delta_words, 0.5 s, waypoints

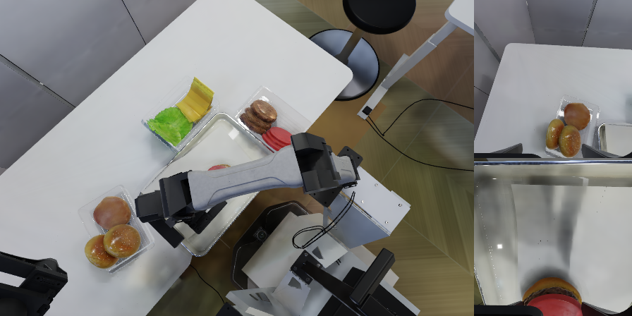R -73 701 78, 0 100 3, -74 -1 67, 74. L -338 468 -103, -57 69 45, 61 0 79, 74. Camera 765, 0 97 23, 100 0 0

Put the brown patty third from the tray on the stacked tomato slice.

R right 113 up 64 away 120 tipnear 2 cw 6 tipleft 33 close 13 L right 0 tipaway 0
